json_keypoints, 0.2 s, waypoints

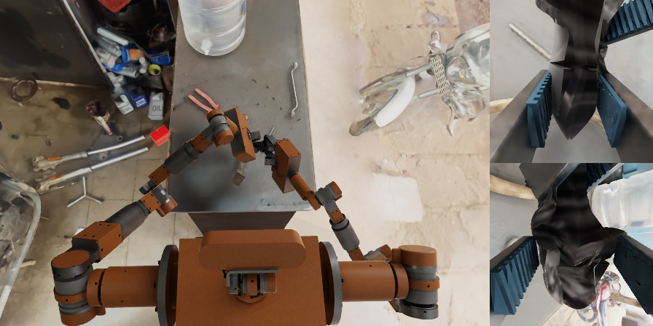R 456 -93 148, 82 37 -44, 49 -4 87, 58. L 462 -35 136, 7 -40 -91, -98 -19 1, 29. Camera -9 14 1246, 34 -2 -94, -2 -100 1
{"right": {"points": [358.0, -137.6, 200.4, 437.0, -91.6, 113.4, 475.2, -94.4, 181.8]}, "left": {"points": [453.7, 13.3, 245.6, 438.4, -39.2, 136.0, 486.1, -30.0, 135.7]}}

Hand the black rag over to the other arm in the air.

{"right": {"points": [358.0, -137.4, 199.7, 439.5, -91.6, 117.0, 472.7, -93.9, 176.7]}, "left": {"points": [450.8, 4.9, 251.3, 448.9, -46.2, 142.3, 468.7, -42.8, 142.2]}}
